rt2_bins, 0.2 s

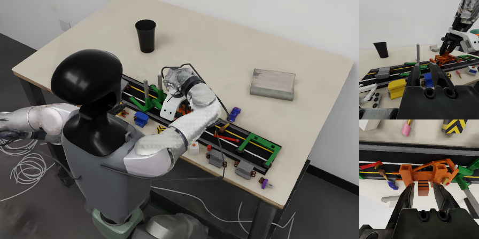R 349 -3 83, 35 2 -94, -8 100 -1, 36. L 221 156 112, 96 -28 1, -28 -96 1, 21. Camera -354 -464 923, 56 39 -73, 57 -82 0

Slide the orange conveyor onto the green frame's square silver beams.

0 128 128 128 128 128 128 164 128 128 128 128 128 128 193
